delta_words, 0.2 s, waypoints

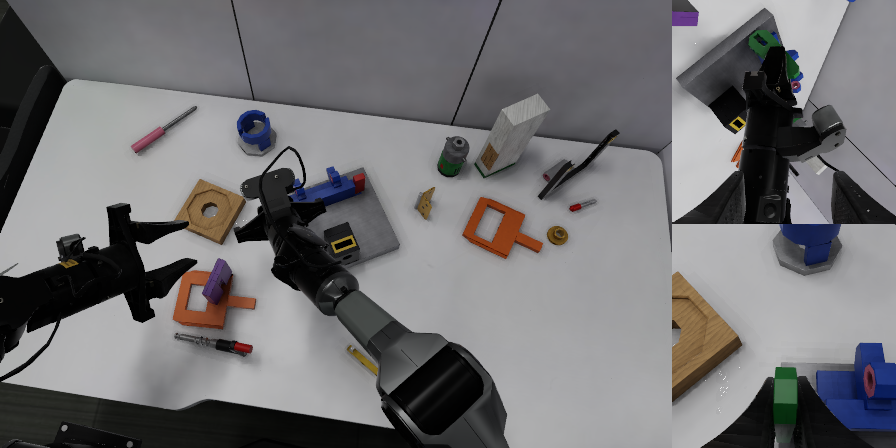R -106 785 360, -27 70 66, 93 1 37, 8. L -202 625 230, 60 58 55, -10 -63 77, 45. Camera 870, 0 92 38, 100 0 0

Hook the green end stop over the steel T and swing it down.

R right 2 away 1 tipright 1 close 8 L tipaway 0 close 1
